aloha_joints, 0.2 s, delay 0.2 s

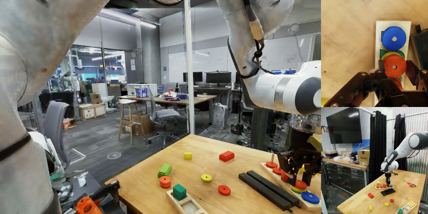R joints -23 43 2 -97 -1 139 -69, 629 -237 41, 0 1 -100, -74 67 1, 35. Camera 43 -293 366, 64 74 -20, 76 -65 -3
[-0.395, 0.756, 0.031, -1.689, -0.015, 2.431, -1.210, 0.42]

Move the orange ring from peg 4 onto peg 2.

[-0.389, 0.763, 0.030, -1.680, -0.017, 2.431, -1.204, 0.73]
